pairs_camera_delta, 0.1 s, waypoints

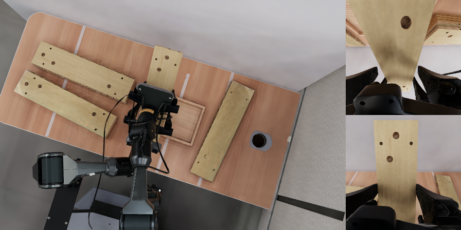R -47 -86 1329, 19 -63 75, 96 30 0, 91. L -65 -20 1360, 23 -80 55, -96 -27 2, 99. Camera 1521, 0 -13 -99

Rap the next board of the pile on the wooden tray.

R: position x=+0 y=+0 z=+0 rotation rx=+0.2 ry=+0.1 rz=+0.1 grip=-40 | L: position x=+0 y=+0 z=+10 rotation rx=+0.1 ry=-0.6 rz=+0.5 grip=+1
